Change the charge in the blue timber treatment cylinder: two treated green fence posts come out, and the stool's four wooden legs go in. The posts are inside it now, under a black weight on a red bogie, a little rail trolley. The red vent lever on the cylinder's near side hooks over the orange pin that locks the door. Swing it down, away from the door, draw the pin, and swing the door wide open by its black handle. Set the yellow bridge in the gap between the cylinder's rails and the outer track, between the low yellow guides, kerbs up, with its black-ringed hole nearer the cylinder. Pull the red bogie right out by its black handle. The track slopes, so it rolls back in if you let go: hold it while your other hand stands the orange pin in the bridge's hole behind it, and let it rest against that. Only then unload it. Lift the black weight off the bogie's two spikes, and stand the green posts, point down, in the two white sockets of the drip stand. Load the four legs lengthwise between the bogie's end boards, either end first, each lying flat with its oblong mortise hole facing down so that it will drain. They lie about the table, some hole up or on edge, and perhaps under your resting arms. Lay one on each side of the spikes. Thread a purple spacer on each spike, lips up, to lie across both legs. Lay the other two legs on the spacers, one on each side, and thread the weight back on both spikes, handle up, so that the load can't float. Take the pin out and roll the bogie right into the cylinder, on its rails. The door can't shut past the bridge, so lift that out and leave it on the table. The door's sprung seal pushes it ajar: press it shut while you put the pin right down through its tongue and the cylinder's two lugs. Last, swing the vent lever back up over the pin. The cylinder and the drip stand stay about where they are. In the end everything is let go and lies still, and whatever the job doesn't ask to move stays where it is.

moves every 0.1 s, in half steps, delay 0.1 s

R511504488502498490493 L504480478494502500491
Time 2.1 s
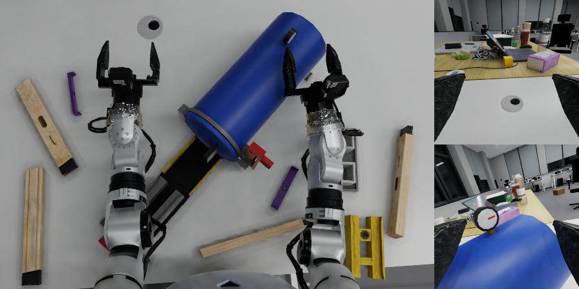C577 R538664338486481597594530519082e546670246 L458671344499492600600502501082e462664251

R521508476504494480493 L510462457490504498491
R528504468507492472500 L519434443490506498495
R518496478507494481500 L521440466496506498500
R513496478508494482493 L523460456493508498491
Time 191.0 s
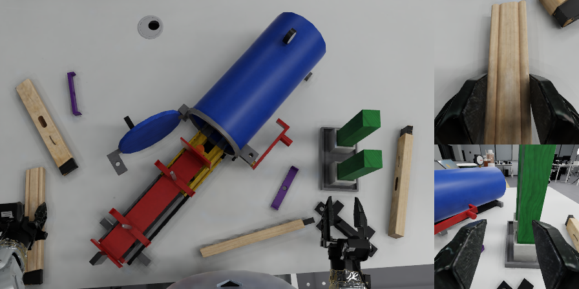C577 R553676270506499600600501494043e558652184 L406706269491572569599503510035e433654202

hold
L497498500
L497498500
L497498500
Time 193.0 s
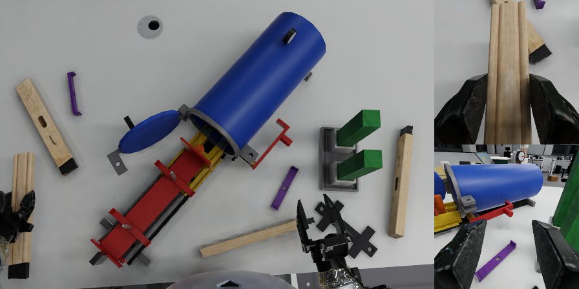C577 R537674269475506597597497525043e564649186 L409687276500567574600496503035e429646202

R453496501496470498500 L557452540508514488490
R455496500496470498500 L561456536505514490490
R459496499496470498500 L564458534503516492490
R463496501494472500500 L569460530502516493490
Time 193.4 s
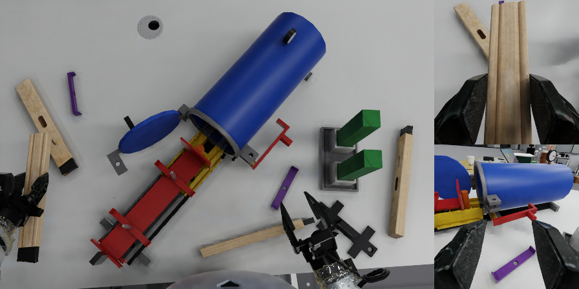C577 R529674268458509590590495542043e568648190 L420678283512563576599489493035e427645206

R466496501493472498500 L571462526500516494490
R469496501493472498500 L574464523500518494490
R474494501496472498500 L574466517500518497490
R477494501496472498500 L579470513499518498490
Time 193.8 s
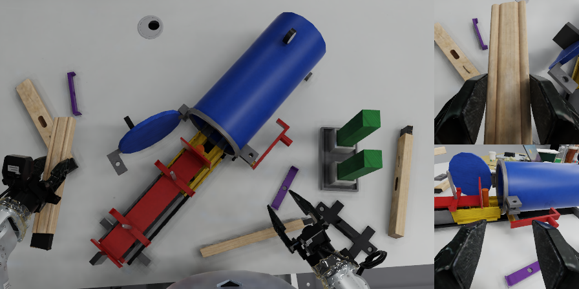C577 R523674267443513581581495558043e573648194 L432671288522561576598487483035e426644210

R480494502496472498500 L580474512496520498490
R483494502495472497500 L580476506496522501490
R487494503495472497500 L581480501494522502490
R488494505495472497500 L584482498494522502490
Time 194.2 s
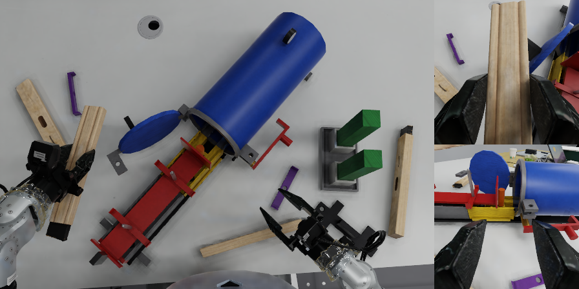C577 R520673266429517569569496572043e577646200 L447665290531562572595488471035e425643216

R492492507496470498500 L584486493494524505490
R497496505495470497500 L584492487492528509490
R502496506495474497500 L575496485492526509490
R504494507495470497500 L570506476491528514490
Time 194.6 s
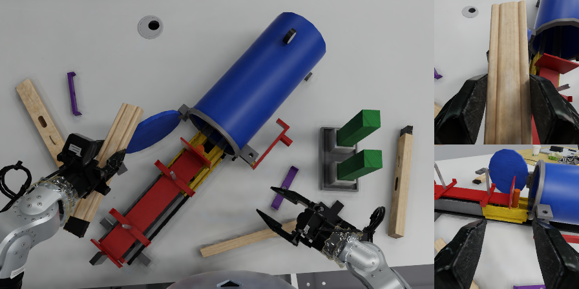C577 R518672266418520553554497584043e581645208 L461661289538565566589492456035e424640223

R505492509493466495500 L567516470492532518490
R508492509493464495500 L550534466495530518490
R509494508492470497500 L530548468493524517490
R511496506493476498500 L514546477498518515490
